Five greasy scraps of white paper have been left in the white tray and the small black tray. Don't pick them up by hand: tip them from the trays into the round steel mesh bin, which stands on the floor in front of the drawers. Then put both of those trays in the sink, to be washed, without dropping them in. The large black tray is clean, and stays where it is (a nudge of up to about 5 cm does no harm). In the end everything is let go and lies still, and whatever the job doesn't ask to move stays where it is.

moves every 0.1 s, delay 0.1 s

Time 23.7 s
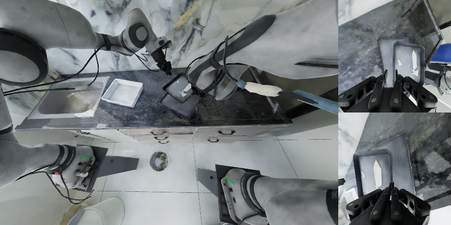C563 R530636353470591530565542437004e570499254 L490623389542589483565457438028e390533308

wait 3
L503505496
L507512494501501500500
L510518493
L512523494
L512525497
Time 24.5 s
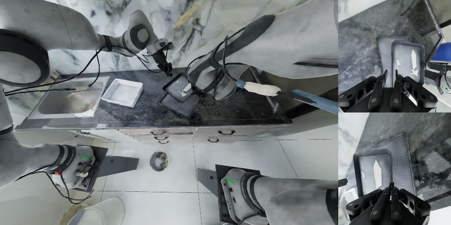C563 R530636354469591530565543437004e570499255 L491626387542589482565457437028e391533308

L511524499
L509519502
L508515503
L507511505
L506509505
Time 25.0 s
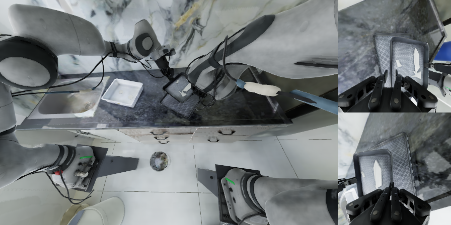C563 R530636354469591530565543437004e570499255 L494633384541589482565457437028e393537309

L505507505
L505507505
L504506505
L504506506
L504505506502500499486
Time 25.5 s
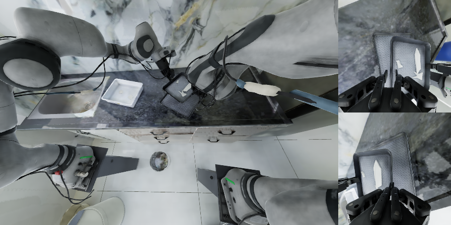C563 R530636354469591530565543437004e570499255 L494635384541589482565457437028e393538309

L504505506502500499486
L504504505502500499476
L503504504502500499485
L503503504502500499486
L503503504
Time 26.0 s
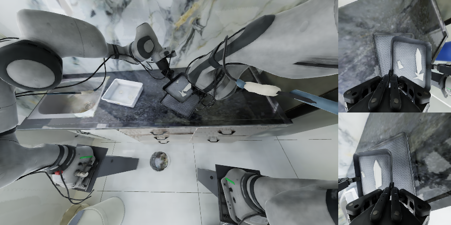C563 R530636354469591530565543437004e570499255 L495636385541589482565458437004e394539310

L503503504
L503503504
L503503504
L503503504
L502503503
L501502503
L501502502
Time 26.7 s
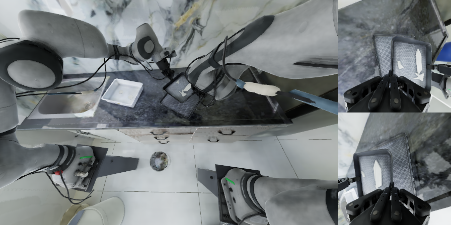C563 R531636354470591530565543437004e569499255 L495636385542589483565458437003e394539310

R499498499 L500501502
R499498499
R499498499
R499498499
R499498499500499500514
R499498499500499500505
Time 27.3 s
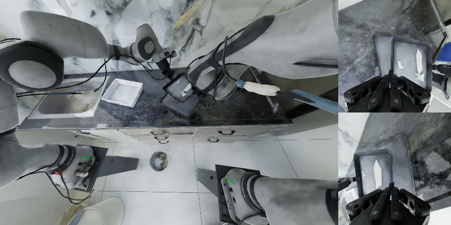C563 R531636354470591530565543437004e570499255 L495637385542589484565458436003e394539310

R499498499500499500513
R501500498 L499497498
R502501497499500500507 L500494496
R503502497 L501493496
R505496495 L500493496
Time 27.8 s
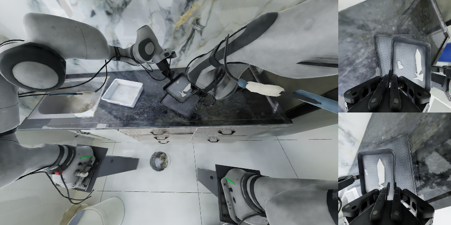C563 R530634354469590531566543438018e570499253 L495638387542589485565459436003e394540310

R507490493 L500495495
R513475488 L499495495
R519461483 L499497495
R536451479496499497522 L498498496
R550447476494497494522 L498498497
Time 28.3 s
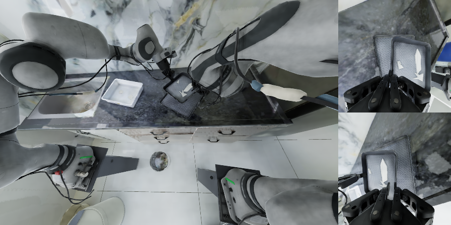C563 R531627353468590530567544440019e572496247 L496637386542589484564459436003e394540310

R568455477490495490519 L496498493499501500497
R579464480488494487510 L494498488499503500497
R583470482487493485500 L488500476499509502497
R581472485486493484500 L482501464500514503497
R575472487487494483500 L474503453501519505497
